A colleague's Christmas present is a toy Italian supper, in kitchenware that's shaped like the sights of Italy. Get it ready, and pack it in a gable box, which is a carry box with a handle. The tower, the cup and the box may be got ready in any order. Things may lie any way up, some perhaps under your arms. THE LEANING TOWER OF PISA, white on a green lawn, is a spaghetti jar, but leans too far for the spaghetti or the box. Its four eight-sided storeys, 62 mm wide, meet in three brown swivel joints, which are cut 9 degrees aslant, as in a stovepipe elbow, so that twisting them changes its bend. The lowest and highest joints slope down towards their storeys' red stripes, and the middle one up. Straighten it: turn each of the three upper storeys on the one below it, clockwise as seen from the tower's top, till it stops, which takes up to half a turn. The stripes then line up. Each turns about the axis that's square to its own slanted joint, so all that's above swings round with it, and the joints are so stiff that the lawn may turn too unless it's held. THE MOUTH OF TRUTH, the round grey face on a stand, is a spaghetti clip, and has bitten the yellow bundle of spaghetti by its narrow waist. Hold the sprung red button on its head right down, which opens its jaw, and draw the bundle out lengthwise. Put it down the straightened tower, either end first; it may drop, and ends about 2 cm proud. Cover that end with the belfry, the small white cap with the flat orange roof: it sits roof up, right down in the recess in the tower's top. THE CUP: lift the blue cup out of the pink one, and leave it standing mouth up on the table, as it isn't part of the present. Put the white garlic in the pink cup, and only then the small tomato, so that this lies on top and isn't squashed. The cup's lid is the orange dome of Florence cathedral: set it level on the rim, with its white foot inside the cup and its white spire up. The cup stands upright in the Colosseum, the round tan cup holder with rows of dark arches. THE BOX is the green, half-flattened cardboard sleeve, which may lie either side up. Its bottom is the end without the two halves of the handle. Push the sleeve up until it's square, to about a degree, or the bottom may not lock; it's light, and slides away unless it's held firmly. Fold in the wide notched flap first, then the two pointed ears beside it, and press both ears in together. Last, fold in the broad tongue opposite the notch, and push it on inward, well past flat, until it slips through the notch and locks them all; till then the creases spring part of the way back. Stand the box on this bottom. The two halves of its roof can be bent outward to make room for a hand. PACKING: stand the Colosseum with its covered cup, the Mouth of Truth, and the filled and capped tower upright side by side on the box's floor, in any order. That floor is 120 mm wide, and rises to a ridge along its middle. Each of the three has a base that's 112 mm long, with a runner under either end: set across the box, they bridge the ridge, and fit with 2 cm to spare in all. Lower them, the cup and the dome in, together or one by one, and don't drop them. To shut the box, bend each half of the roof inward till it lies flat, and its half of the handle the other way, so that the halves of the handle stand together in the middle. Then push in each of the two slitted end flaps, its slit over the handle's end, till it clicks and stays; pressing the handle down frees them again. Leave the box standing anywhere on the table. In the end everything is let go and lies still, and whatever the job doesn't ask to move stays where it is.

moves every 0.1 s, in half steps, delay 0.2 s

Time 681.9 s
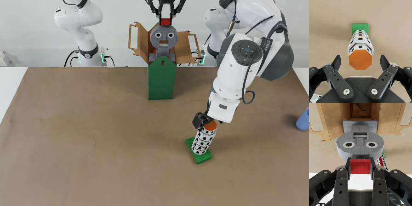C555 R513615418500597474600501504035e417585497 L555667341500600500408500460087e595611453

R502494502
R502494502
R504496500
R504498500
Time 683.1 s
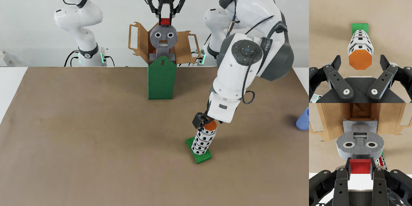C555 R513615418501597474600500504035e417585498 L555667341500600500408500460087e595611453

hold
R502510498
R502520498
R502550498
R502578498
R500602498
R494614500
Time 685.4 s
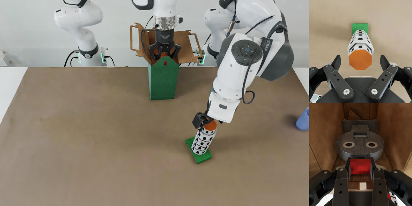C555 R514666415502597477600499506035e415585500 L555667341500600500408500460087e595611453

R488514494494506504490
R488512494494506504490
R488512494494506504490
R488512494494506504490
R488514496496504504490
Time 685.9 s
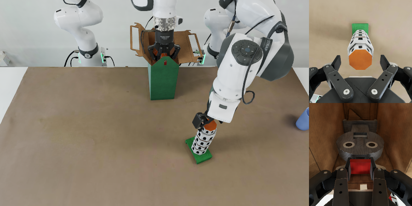C555 R514666415502597476600499505035e415585500 L555667341500600500408500460087e595611453

R492514498
R494514498
R496516498
R498518500
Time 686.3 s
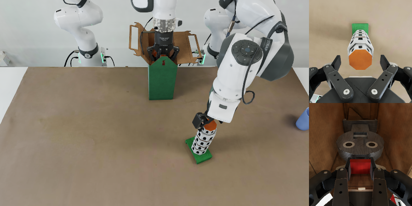C555 R513668414500597475600501504035e415585500 L555667341500600500408500460087e595611453

R500520500
R502522500
R502522500
R504518500
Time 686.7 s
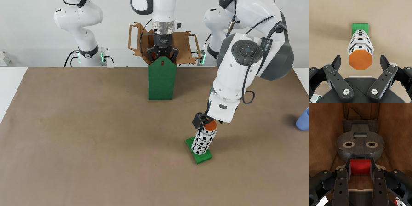C555 R512671414500597474600501503035e416585500 L555667341500600500408500460087e595611453

R504514500
R504514502
R504514502
R504514502
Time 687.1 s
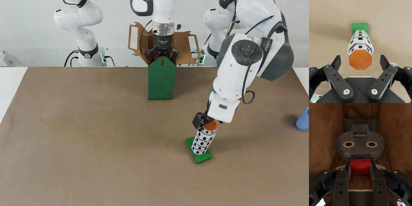C555 R512672414500596473600501503035e416585499 L555667341500600500408500460087e595611453

R504514502
R504514502
R504514502
R504512502
R504510502
R502506502
R502504504
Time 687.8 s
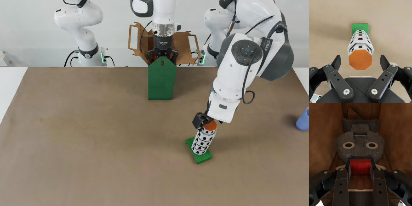C555 R512673414500597474600501503035e416585499 L555667341500600500408500460087e595611453

R502502504
R502502504
R504502500
R504500494
R504500494500502500514
R506500496502502500514
R504500496502502500514
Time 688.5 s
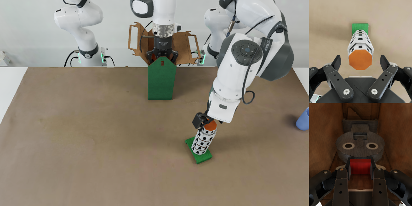C555 R512673414500597474600501503035e416585499 L555667341500600500408500460087e595611453

R504500494502500500508
R504498494
R504498494
R504498496
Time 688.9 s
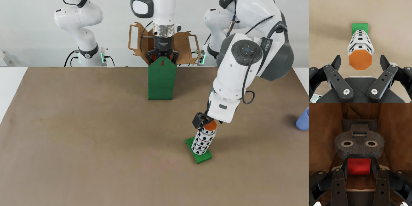C555 R513674414500597474600501503045e416585498 L555667341500600500408500460087e595611453

R504498496
R504498496
R504498496
R504498496
R504488498
R504478500
R504452508
R503426514
R505380520
R503342526
R493322534506506496500
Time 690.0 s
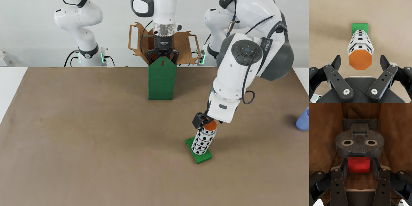C555 R513670413500596474600501502048e416585499 L555667341500600500408500460087e595611453

R480316537512510492500
R457348534527528481500
R435380525539546470500
R419412517548560462532
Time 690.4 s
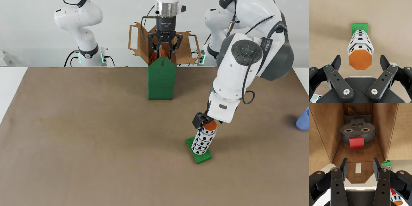C555 R513648416501597477600497495048e414585502 L555667341500600500408500460087e595611453

R415430515550568458532
R417436521552570456531
R421436529552570456518
R420440537552570458506
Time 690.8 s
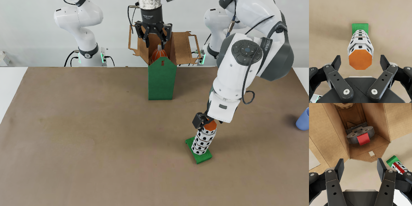C555 R502639414517598498590484459074e411584505 L555667341500600500408500460087e595611453

R420440543552568458500
R422442549554568458500
R422444553556566460500
R424448559562564462500
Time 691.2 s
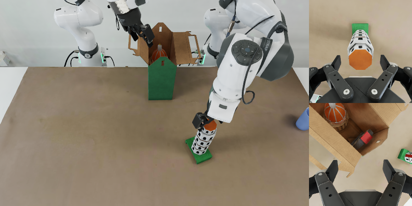C555 R491633413539591514563485424081e407584509 L555667341500600500408500460087e595611453

R427450565564562463500
R435458573569556467500
R441462580573552469500
R455474586579544475500
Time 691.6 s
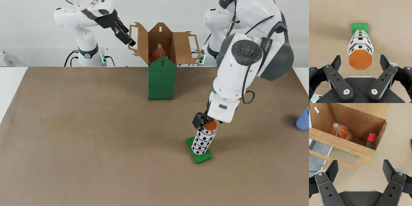C555 R478631416558578524530507405081e404584514 L555667341500600500408500460087e595611453

R467482587583540477500
R483492587587532479500
R491498586589528482500
R501504582591524484500
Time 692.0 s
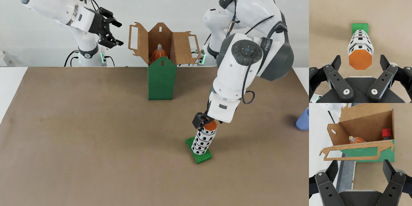C555 R471634425570560539508547412081e402584516 L555667341500600500408500460087e595611453

R507508576591522486500
R511512571593520486500
R513514567593518484500
R514512561591518484500
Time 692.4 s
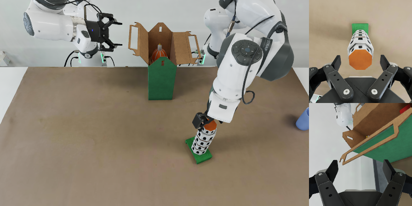C555 R470641436577538552496583444081e402584513 L555667341500600500408500460087e595611453

R512510557589518484500
R510498542571516483500
R507484530553514482500
R503468514529510483500
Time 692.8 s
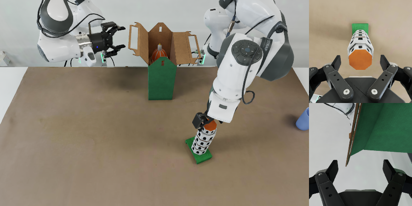C555 R472651445582513556492599488081e402583509 L555667341500600500408500460087e595611453

R502454504513506484500
R502448498503504484500
R502446496499504484500
R502446494497504482500
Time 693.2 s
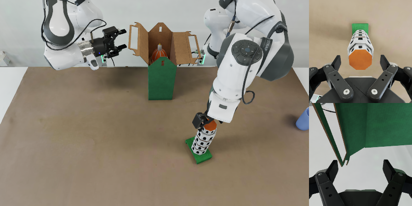C555 R472653448583505555492600502081e402583506 L555667341500600500408500460087e595611453

R502448494497504482500
R500456496495504486500
R498470500492502492500
R500482502492500496500
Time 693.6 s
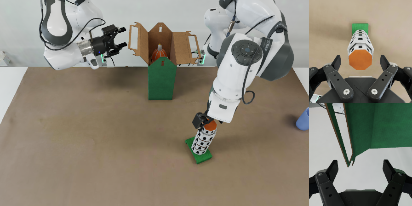C555 R472649447584500554498600504081e402583507 L555667341500600500408500460087e595611453

R502492504494500498500
R504498504
R504504504
R504506502
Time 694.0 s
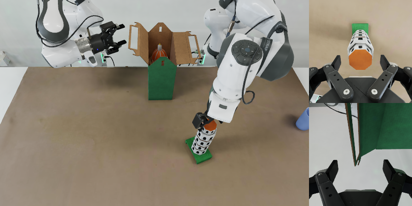C555 R472646447585500553500600501081e401583509 L555667341500600500408500460087e595611453

R502506502
R502506500
R500506500
R500506498
